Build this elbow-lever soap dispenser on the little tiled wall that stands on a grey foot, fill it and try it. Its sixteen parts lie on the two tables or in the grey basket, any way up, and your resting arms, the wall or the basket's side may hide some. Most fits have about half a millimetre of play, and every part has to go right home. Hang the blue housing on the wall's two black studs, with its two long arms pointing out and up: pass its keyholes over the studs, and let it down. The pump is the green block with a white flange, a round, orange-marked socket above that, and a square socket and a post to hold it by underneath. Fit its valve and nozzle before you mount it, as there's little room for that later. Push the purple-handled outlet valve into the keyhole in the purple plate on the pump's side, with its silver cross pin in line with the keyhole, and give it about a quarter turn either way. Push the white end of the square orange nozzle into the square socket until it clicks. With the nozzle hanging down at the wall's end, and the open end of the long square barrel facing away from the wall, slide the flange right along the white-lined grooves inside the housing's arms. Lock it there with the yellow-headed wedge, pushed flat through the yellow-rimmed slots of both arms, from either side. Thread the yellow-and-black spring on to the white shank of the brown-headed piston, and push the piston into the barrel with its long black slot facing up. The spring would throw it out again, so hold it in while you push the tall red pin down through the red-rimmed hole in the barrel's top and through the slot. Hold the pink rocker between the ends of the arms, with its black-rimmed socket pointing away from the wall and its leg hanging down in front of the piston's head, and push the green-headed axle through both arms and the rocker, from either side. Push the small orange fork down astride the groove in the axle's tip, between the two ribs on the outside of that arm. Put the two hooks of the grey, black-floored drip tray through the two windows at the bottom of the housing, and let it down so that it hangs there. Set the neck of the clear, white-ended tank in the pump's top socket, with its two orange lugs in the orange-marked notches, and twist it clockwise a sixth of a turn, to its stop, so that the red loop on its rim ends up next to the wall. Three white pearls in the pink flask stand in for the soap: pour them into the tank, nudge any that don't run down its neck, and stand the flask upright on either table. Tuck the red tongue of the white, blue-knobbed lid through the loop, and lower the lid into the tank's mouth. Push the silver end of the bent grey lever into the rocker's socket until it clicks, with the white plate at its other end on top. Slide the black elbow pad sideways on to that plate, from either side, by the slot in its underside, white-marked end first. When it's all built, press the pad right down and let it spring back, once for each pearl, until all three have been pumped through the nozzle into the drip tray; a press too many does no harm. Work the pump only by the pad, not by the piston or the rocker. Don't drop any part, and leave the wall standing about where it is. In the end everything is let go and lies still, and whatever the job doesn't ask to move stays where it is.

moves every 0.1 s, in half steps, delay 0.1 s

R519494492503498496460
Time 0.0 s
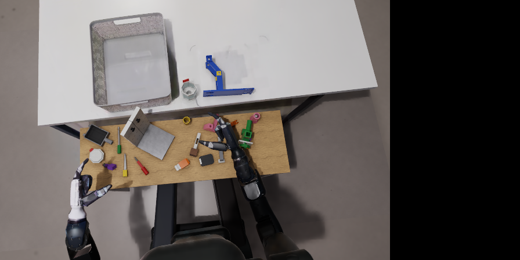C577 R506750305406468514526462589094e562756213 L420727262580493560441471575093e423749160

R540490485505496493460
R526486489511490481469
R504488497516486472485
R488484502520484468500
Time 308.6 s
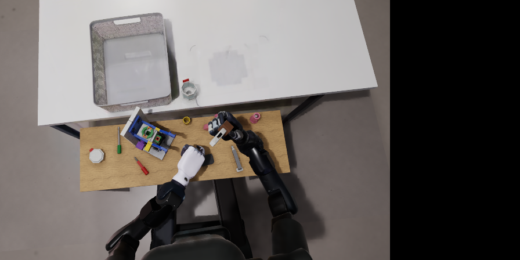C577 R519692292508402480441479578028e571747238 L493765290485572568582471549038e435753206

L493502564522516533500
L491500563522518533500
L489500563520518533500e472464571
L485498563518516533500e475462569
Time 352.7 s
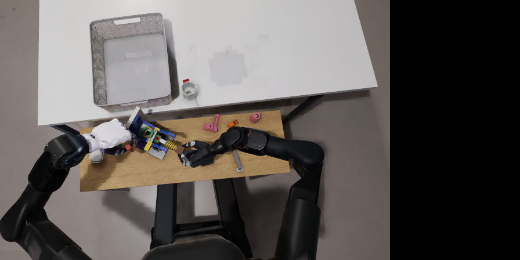C577 R484754284443574535461513409028e580709272 L443721283519596479574500568015e382699228

R500502498
R500500502
R501500504
R501500506
R500500502
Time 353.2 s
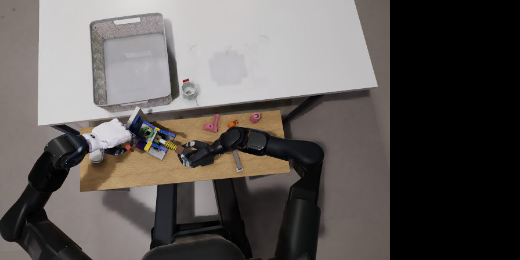C577 R484754285443574535461513409028e580709272 L443721283519596479574500568015e382699228

R498502498
R499502496
R499504494
R500504498
R502500500
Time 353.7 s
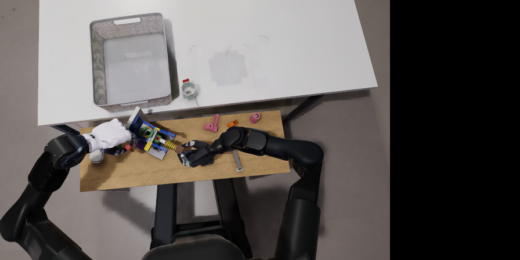C577 R484754285443574535461513409028e580709272 L443721283519596479574500568015e382699228

R503500504
R503500506
R499500504
R496500501
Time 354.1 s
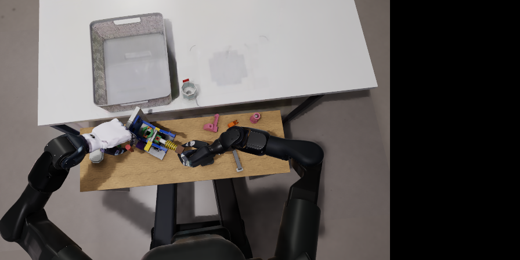C577 R484754285443574534461513409028e580709272 L443721283519596479574500568015e382699228

R492502501
R492502501
R494500499
hold
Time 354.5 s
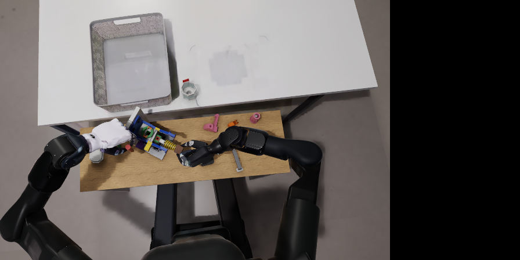C577 R483755285443574534462512409028e579709272 L443721283519596479574500568015e382699228

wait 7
R496500503
R491500505
R487500506
R487500506
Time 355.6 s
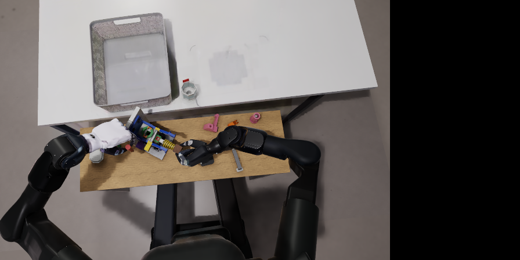C577 R481755286443574535461512409028e578710273 L443721283519596479574500568015e382699228

R489500505
R487500504
R487500506
R489500505
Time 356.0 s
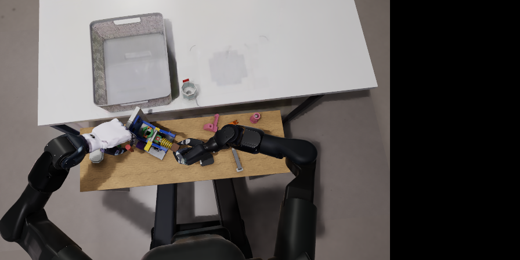C577 R479755287443574535461512409028e576710273 L443721283519596479574500568015e382699228

R496500501
hold
hold
hold
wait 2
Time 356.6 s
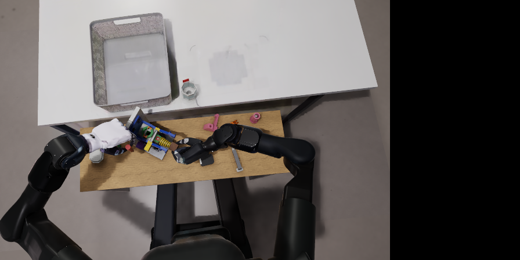C577 R478755287442574535461512409028e574710274 L443721283519596479574500568015e382698228

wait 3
L501478504
L501456510
L525466526500498498490
L549488539499498496490e524476544
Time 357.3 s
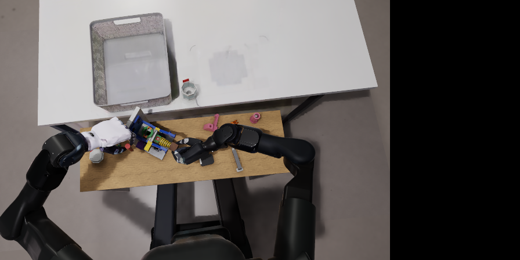C577 R478755287442574534461512409028e574710274 L444717284519596479574500568015e383696230

L560502536e526482544
L558508534500500498490
L556510534
L553514529
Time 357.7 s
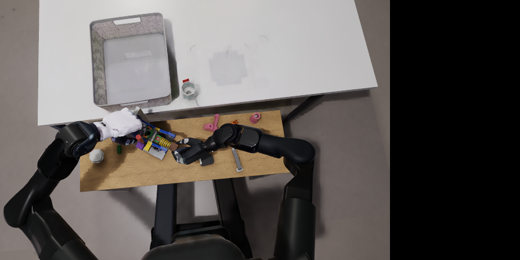C577 R478755287442574534461512409028e574710274 L454718292521595479573499569015e388694238

L538510519
L526512514e514498516
L520518513e509498509
L517520510
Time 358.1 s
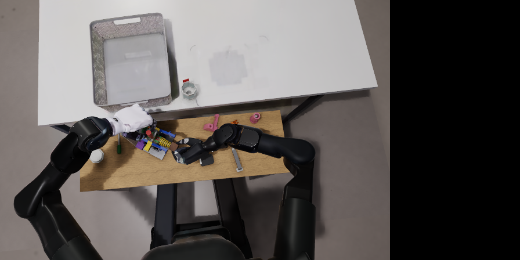C577 R478755287442574534461512409028e574710274 L460721295521595479573499568015e392695242

L513514508
L509512505
L506516503
L504518501
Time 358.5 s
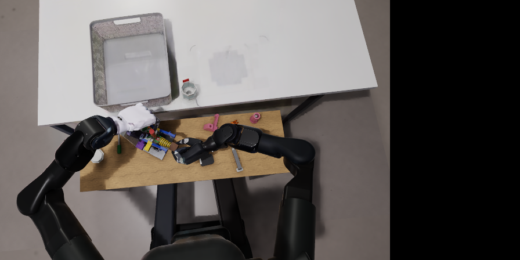C577 R478755287442574534461512409028e574710274 L461723296521595479573499568015e393696243

L504520501
L504520499
L504514499
L502508498
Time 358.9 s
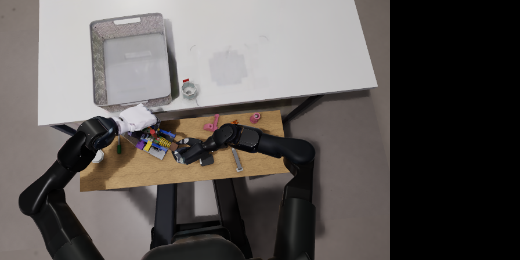C577 R478755287442574534461512409028e574710274 L461726296521595479573499569015e393697243

L504504501
L504502501
L504502501
L504502501
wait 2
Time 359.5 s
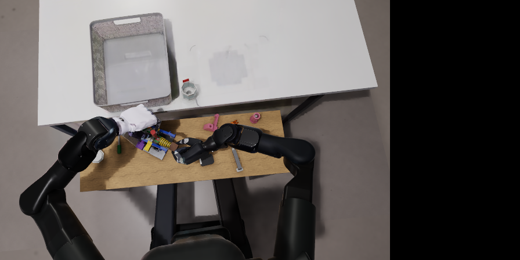C577 R478755287442574534461512409028e574710274 L462726296522595479573499569015e394698243

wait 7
R494500503
R489500507
R485500508
R483500508
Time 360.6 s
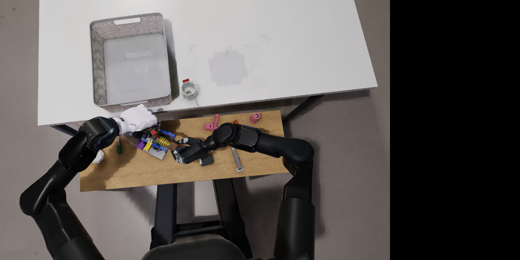C577 R477755288442574534462512408028e573710274 L462726296522595479573499569015e394698243

R483500506
R483500506
R489500505
R494500503
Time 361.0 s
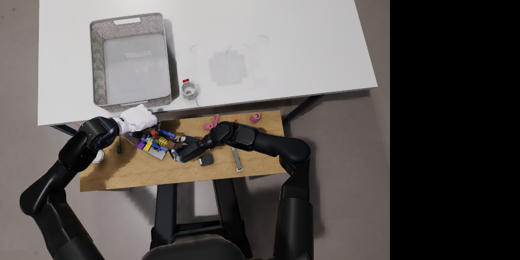C577 R475755289442574534462512408028e571710274 L462726296522595479573499569015e394698243

R496500501
R496500501
hold
hold
hold
